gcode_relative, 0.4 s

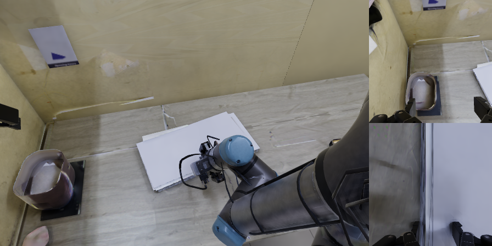R 439 -141 27, 44 10 -89, 87 20 45, 53. L 379 327 429, 48 -3 -87, -4 -100 1, 88. Camera 3 6 787, 65 -11 -75, -20 -98 -3

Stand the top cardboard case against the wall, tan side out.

T1 G91 G1 X-8.4 Y-2.6 Z-1.5 A0.0 B0.0 C0.0 S52.6
